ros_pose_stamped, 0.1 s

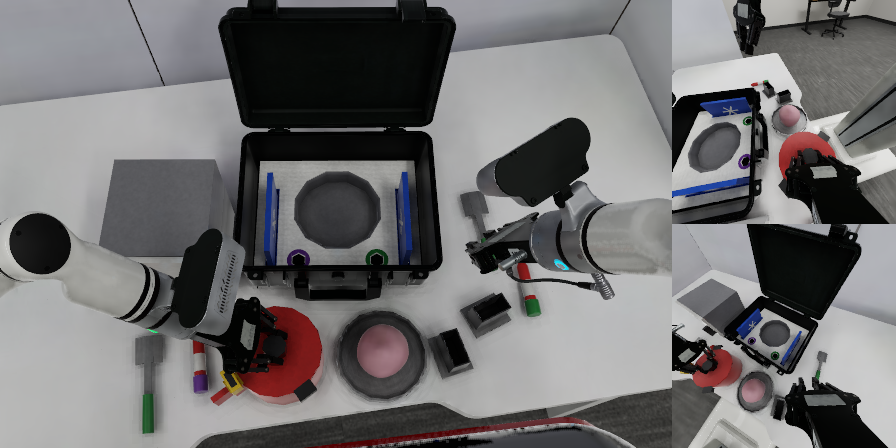R 352 -176 197, 38 19 -90, 45 -89 0, 21. L 283 85 101, -13 -57 -81, -97 23 0, 28. Camera 107 26 827, 42 -5 -91, -11 -99 0
right_pose: {position: {x: 0.3521, y: -0.1761, z: 0.1973}, orientation: {x: -0.949, y: -0.227, z: -0.213, w: 0.051}}
right_gripper: {position: 0.0212}
left_pose: {position: {x: 0.2831, y: 0.0850, z: 0.1007}, orientation: {x: 0.591, y: -0.746, z: 0.193, w: 0.241}}
left_gripper: {position: 0.0279}

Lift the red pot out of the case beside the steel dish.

right_pose: {position: {x: 0.3524, y: -0.1760, z: 0.1975}, orientation: {x: -0.949, y: -0.227, z: -0.213, w: 0.051}}
right_gripper: {position: 0.0218}
left_pose: {position: {x: 0.2834, y: 0.0850, z: 0.1007}, orientation: {x: 0.592, y: -0.745, z: 0.193, w: 0.241}}
left_gripper: {position: 0.0461}
